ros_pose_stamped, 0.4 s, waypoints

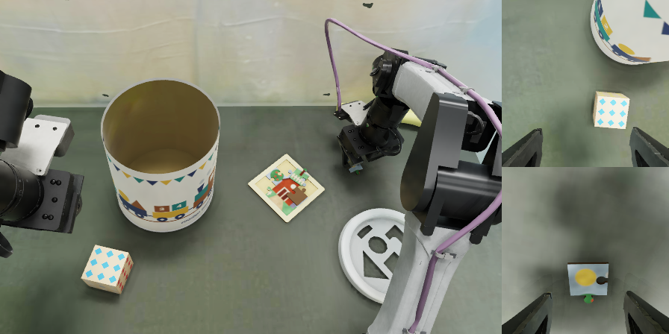R 417 -312 30, -1 0 -100, 31 -95 0, 49. L 236 194 213, 34 -5 -94, -16 -99 -1, 60. Camera -3 -3 713, 50 -11 -86, -5 -99 10
right_pose: {position: {x: 0.4170, y: -0.3124, z: 0.0295}, orientation: {x: -0.988, y: -0.156, z: 0.007, w: 0.001}}
right_gripper: {position: 0.0487}
left_pose: {position: {x: 0.2362, y: 0.1945, z: 0.2132}, orientation: {x: 0.982, y: -0.078, z: 0.174, w: 0.011}}
left_gripper: {position: 0.0596}

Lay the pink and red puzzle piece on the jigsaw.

right_pose: {position: {x: 0.4210, y: -0.3128, z: 0.0081}, orientation: {x: -0.988, y: -0.155, z: -0.001, w: -0.002}}
right_gripper: {position: 0.0479}
left_pose: {position: {x: 0.2365, y: 0.1944, z: 0.2125}, orientation: {x: 0.982, y: -0.077, z: 0.172, w: 0.011}}
left_gripper: {position: 0.0599}
